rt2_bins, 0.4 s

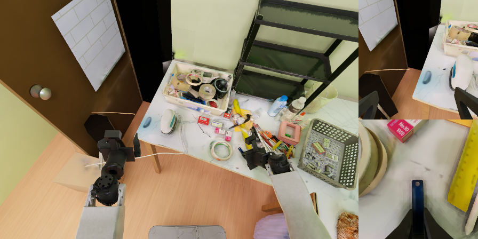R 471 -267 15, 52 25 -82, 44 -90 0, 12. L 455 258 248, 94 2 -33, 1 -100 -3, 89. Base. Camera 162 60 835, 53 -1 -85, 0 -100 1

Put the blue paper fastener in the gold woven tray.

0 128 128 132 128 129 127 255 128 128 128 128 128 128 2 128 128 128
